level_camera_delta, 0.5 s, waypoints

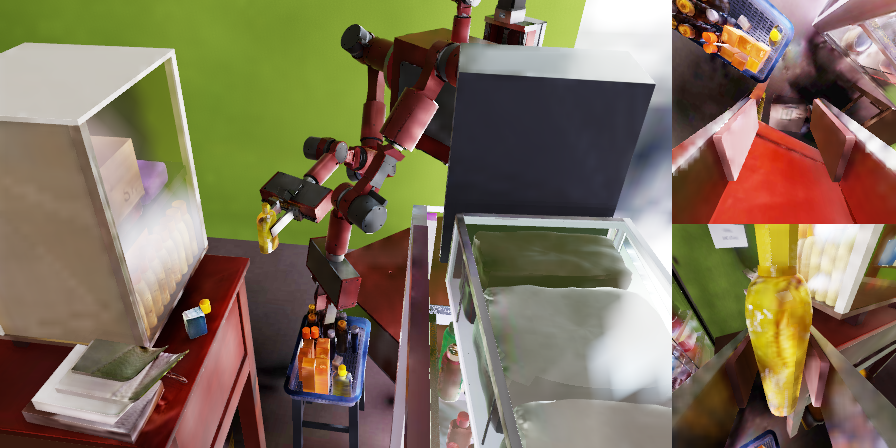R -149 658 951, -54 23 -81, -83 1 56, 28. L -25 815 850, -15 99 -7, 44 0 -90, 40. Camera 1481, 0 56 83, 100 0 0

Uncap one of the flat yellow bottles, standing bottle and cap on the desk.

R434483403499505501472 L537638530507494486501
